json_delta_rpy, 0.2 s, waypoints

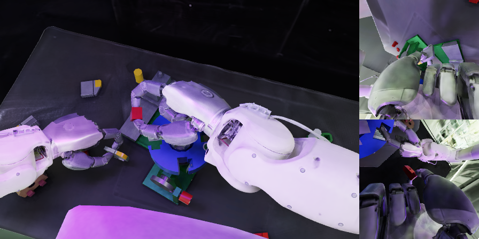R 385 130 301, -22 83 -52, -96 -28 -4, 19, tips -42 -80 197, -40 -106 198, -21 -75 99, -2 -79 92, 15 -87 82. L 357 204 109, 3 -44 -90, 98 -14 11, 7, tips -40 89 191, -40 104 193, -20 75 102, 0 77 96, 19 83 84. Camera 187 3 796, 38 9 -92, 24 -97 0

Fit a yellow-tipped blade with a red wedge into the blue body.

{"right": {"position": {"x": -5.8, "y": -9.1, "z": -7.9}, "rotation": {"roll": -3.5, "pitch": -0.6, "yaw": 0.5}, "grip": 0.00, "thumb": {"thumb_x": -0.1, "thumb_y": 0.2, "thumb_z": 0.1}, "index": {"index_x": 0.1, "index_y": 0.3, "index_z": -0.1}, "little": {"little_x": -0.1, "little_y": -0.1, "little_z": -0.1}}, "left": {"position": {"x": -0.9, "y": -1.0, "z": 4.0}, "rotation": {"roll": -3.5, "pitch": -0.1, "yaw": 1.0}, "grip": 0.00, "thumb": {"thumb_x": -0.1, "thumb_y": -0.1, "thumb_z": 0.1}, "middle": {"middle_x": -0.1, "middle_y": 0.1, "middle_z": -0.1}, "ring": {"ring_x": -0.1, "ring_y": 0.1, "ring_z": -0.2}}}
